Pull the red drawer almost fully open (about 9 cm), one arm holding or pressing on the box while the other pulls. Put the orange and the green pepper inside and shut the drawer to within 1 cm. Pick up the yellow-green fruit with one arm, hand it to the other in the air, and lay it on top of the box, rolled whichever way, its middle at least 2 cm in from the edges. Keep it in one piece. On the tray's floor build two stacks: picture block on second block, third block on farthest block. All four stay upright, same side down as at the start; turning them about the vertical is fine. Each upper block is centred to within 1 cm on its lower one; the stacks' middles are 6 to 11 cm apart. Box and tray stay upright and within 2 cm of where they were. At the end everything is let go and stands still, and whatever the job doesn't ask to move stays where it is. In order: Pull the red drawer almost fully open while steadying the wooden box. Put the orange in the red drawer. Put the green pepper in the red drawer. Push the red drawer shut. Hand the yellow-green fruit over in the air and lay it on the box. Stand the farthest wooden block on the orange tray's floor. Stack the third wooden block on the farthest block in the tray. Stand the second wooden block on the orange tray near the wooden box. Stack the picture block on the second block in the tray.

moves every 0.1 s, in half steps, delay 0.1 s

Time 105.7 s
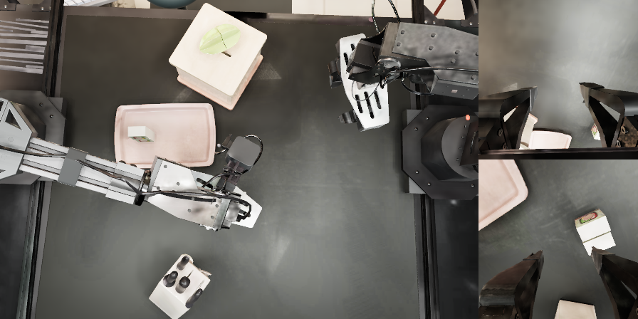C582 R495672255497599512596506471051 L548651302500600501478500597052

R547494471504436486500
R532488487504464490500
R520484497502486494500
R512480504
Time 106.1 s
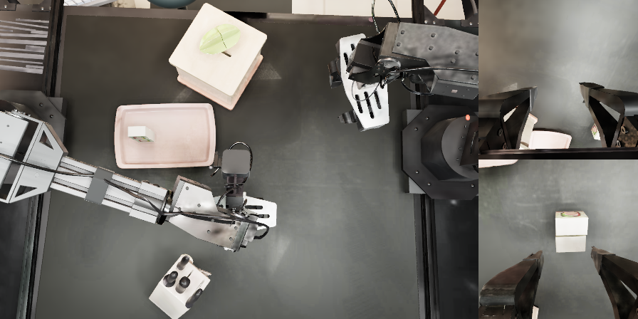C582 R500674251498599514600503499051 L548651302500600501478500597052

R510480504
R510480504
R508482504
R506484504
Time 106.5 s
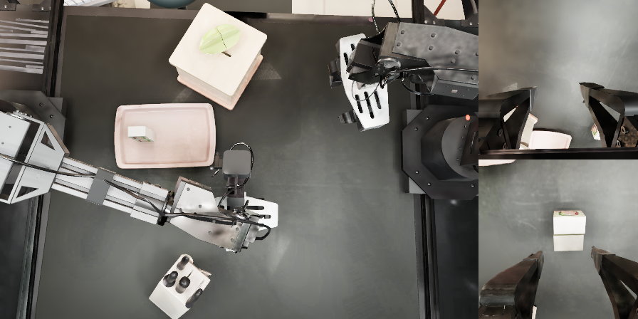C582 R500673251498599514600502499051 L548651302500600501478500597052

R506486504
R504486502
R504488500
R502490500
